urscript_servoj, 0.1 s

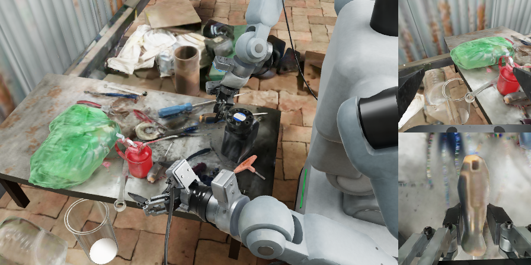R joints -125 -55 58 124 131 -6 30, 384 -130 17, 30 16 -94, 47 -88 0, 28. L joints 98 -62 -73 -135 -37 35 27, 421 331 246, 93 -26 -26, -27 -96 -4, 101. Camera 169 717 859, 21 -66 -72, -95 -31 0
servoj([-2.1889, -0.9540, 1.0091, 2.1726, 2.2935, -0.1004, 0.5296]) # right
rq_move(185) # right
servoj([1.7144, -1.0860, -1.2726, -2.3518, -0.6539, 0.6059, 0.4658]) # left
rq_move(0) # left

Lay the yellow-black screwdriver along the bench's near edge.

servoj([-2.1867, -0.9532, 1.0095, 2.1696, 2.2944, -0.1040, 0.5263]) # right
rq_move(255) # right
